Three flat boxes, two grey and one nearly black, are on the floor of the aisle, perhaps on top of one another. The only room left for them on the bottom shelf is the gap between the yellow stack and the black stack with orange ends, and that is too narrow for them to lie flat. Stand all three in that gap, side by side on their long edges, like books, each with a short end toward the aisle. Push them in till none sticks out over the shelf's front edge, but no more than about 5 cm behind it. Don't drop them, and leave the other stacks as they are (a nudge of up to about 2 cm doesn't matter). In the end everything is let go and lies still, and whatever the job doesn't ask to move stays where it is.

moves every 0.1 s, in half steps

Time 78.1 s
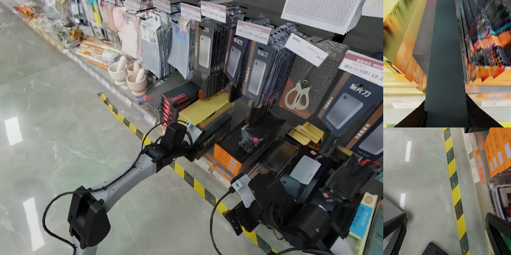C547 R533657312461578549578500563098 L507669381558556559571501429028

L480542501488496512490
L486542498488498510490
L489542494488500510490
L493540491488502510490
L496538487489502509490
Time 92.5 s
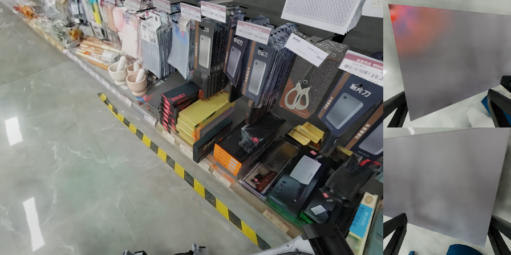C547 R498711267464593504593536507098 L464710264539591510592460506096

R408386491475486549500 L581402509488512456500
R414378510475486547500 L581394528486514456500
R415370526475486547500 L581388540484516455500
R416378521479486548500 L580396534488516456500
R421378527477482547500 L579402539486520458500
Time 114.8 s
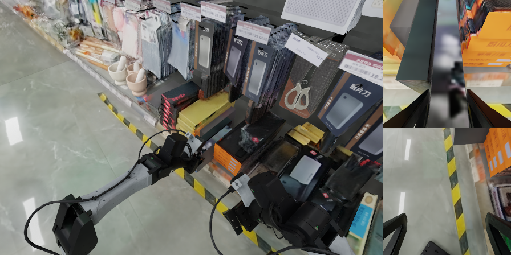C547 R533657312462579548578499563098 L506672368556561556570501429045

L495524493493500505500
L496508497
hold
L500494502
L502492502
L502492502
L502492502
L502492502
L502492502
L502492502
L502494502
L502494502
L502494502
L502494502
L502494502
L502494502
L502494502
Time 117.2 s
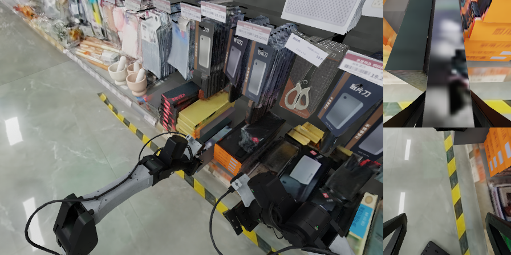C547 R533657312462579548578499563098 L504677366555563554570500429045

L452508453521500479500
L452472455532500470500
L463432491535500469491
L473420518530500474491
L490428531523502479487
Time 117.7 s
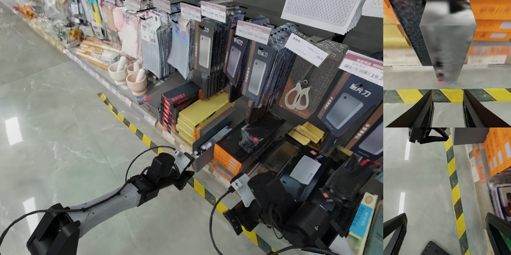C547 R533657312462579548578499563098 L496682360558555560571500430035

L493450523516502486492
L517460525511504491500
L538466534509506493500
L550470547509506493500
L552492550504504499500
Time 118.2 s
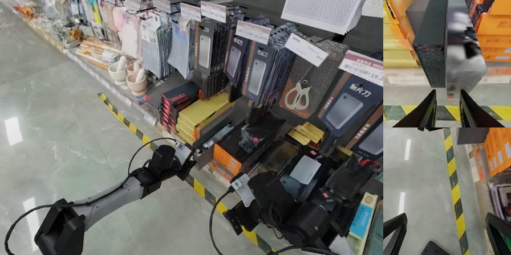C547 R533657312462579548578499563098 L500676368561548563572501431030

L550504547
L550502545
L550504543
L547506539
L537510527
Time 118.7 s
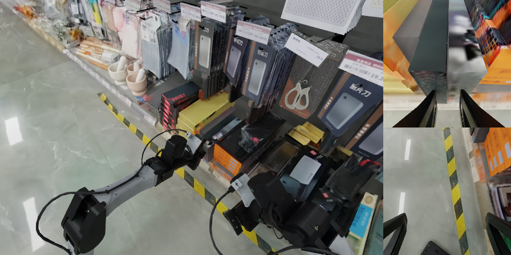C547 R533657312462579548578499563098 L510675378561547563572501430030

L529512520
L526512518
L526512518
L524514516
L521514511
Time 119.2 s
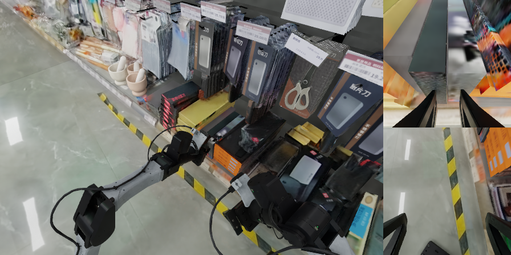C547 R533657312462579548578499563098 L515675383562547563571501430030

L515514506
L515516506
L515516508
L519516511
L515518508
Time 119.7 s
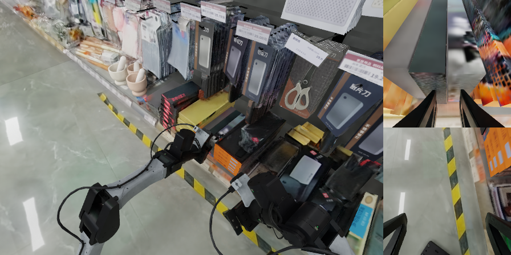C547 R533657312462579548578499563098 L517674385562547563571501430030

L512518504
L506518501
L506518499
L506518499
L506518499
L504516501
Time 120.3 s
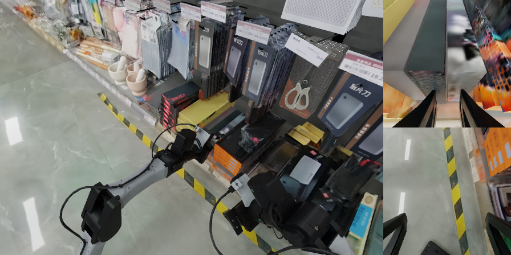C547 R533657312462579548578499563098 L518676385562548562571501429030

L504512499
hold
L500494500
L498492502
L498492502
L498492502
L498492502
L498492502
L498494502
L498494502
L500494500
L498494500
L498494500
L500494500
L498494502
L500494500
L500494500
L498494502
L500494500
L500494500
L500494500
L479492479
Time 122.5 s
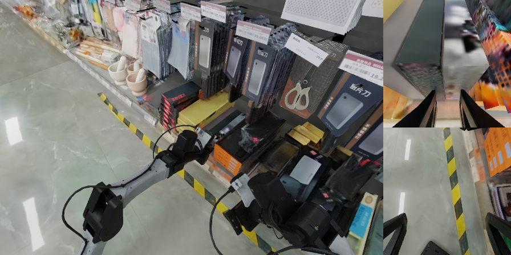C547 R533657312462579548578499563098 L518678385561549562571501429030

L457490458
L454488455
L454458455505502495512
L459438460509502491512
L457446458507502495507
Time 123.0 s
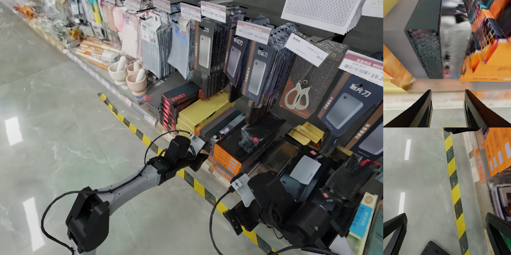C547 R533657312462579548578499563098 L512677377561551561570501429041

L462456466505500495500
L459454464503500496519
L450452457500500498519
L457464464498500500510
L469478475
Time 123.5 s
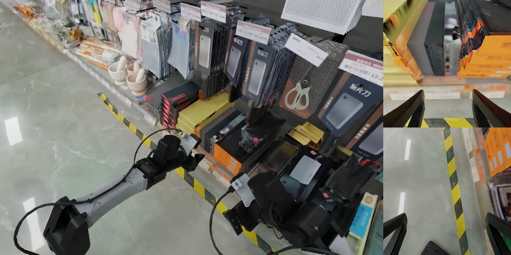C547 R533657312462579548578499563098 L505666371562547563571502429059

L480504483
L486526488491502505500
L486526488491502505500
L486526488493502505500
L488520488494502503500
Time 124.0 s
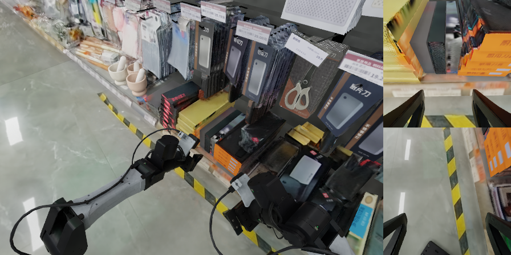C547 R533657312462579548578499563098 L503667370561548563571502430059

L493506489
L499492494
L501486496
L500490498
hold
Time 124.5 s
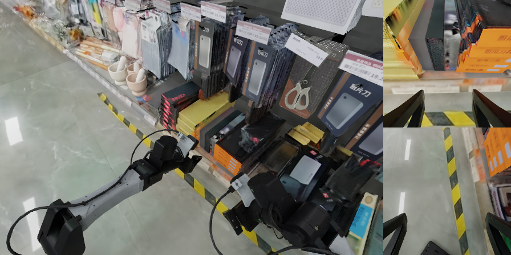C547 R533657312462579548578499563098 L503666368562548562570501429059

hold
L502504502
L502502502
hold
hold
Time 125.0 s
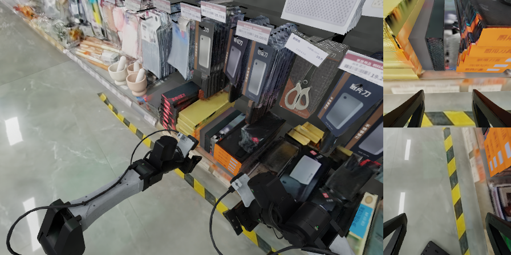C547 R533657312462579548578499563098 L503666368562549562570501429059

hold
hold
hold
hold
hold
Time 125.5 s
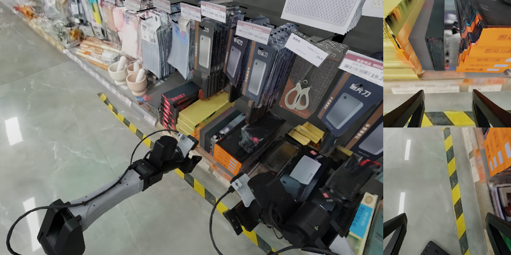C547 R533657312462579548578499563098 L503666368562549562570501429059

hold
hold
hold
hold
hold
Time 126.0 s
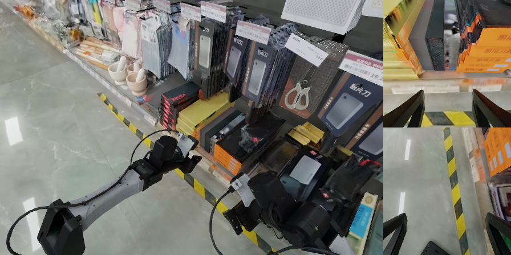C547 R533657312462579548578499563098 L503666368562549562570501429059

done
